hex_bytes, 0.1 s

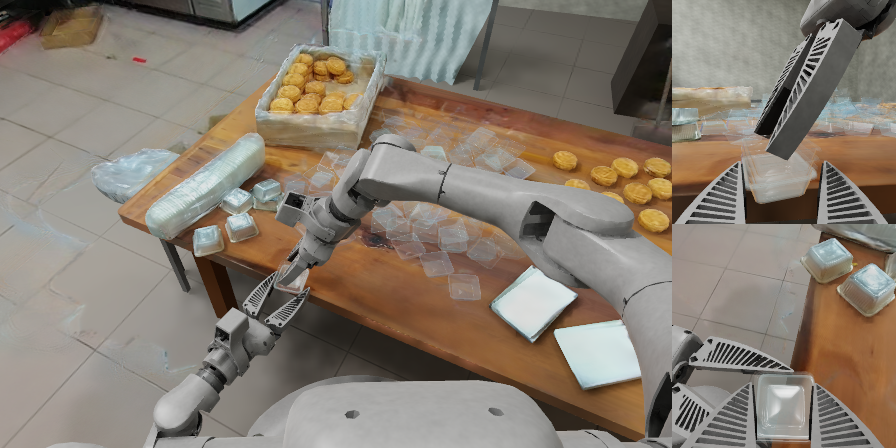R -115 788 601, -48 87 11, 24 0 97, 54. L -115 829 586, 52 3 85, 85 0 -52, 73. Camera 848, -1 73 68, 100 2 0

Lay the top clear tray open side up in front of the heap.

8318057AA800800800926800800800800800800700
